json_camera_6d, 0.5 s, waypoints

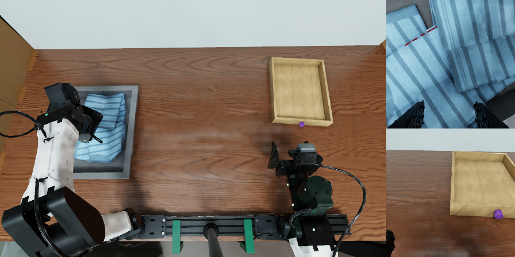R 304 54 665, 6 -82 57, 99 -1 -11, 89. L -344 -11 719, -20 4 98, 41 -91 12, 37. Camera 799, -3 -35 -94
{"right": {"position": [0.304, 0.054, 0.665], "rotation": [-0.097, -0.572, -0.814, 0.994, -0.007, -0.113], "gripper": 0.089}, "left": {"position": [-0.344, -0.011, 0.719], "rotation": [-0.893, -0.420, -0.163, 0.405, -0.907, 0.115], "gripper": 0.037}}

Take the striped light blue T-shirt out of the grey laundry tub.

{"right": {"position": [0.304, 0.054, 0.665], "rotation": [-0.097, -0.572, -0.814, 0.994, -0.007, -0.113], "gripper": 0.089}, "left": {"position": [-0.392, -0.037, 0.727], "rotation": [-0.975, -0.197, -0.108, 0.167, -0.957, 0.235], "gripper": 0.036}}
